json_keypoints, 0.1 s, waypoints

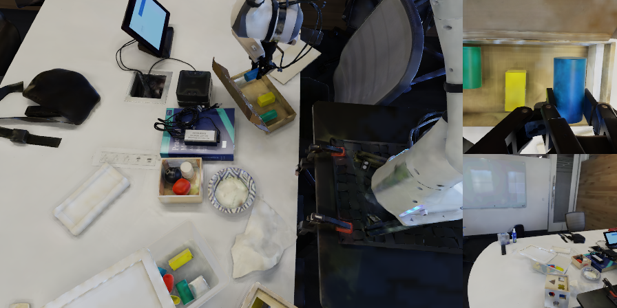R 371 -442 108, 15 7 -99, 56 -83 3, 31. Camera 407 298 914, 3 -45 -89, -100 -7 0
{"arm": {"points": [352.7, -451.0, 226.5, 357.0, -421.1, 107.6, 385.6, -463.3, 108.9]}}

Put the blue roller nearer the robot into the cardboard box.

{"arm": {"points": [354.3, -458.8, 223.5, 364.0, -439.8, 105.0, 375.2, -456.8, 104.9]}}
